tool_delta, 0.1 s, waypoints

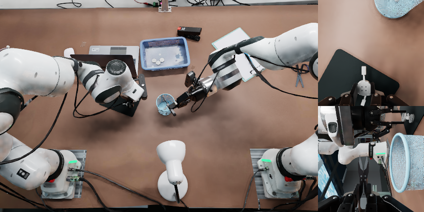R 43 873 293, -87 0 -49, 0 100 -1, 17. L -166 978 368, 1 100 1, 17 1 -98, 27. Camera 1028, -2 95 32, 100 2 0

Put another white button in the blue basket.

R500500500500500500499 L573497426498499473474
